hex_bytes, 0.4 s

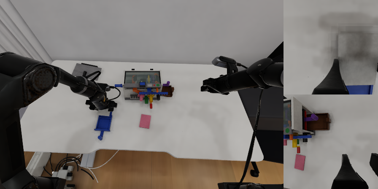R 280 480 338, -25 89 39, 96 27 0, 39. L -194 646 333, -7 98 16, 99 8 -7, 61. Camera 684, 0 84 54, 100 0 0

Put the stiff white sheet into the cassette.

8008008008008008009E97F87FE8068008008006FE
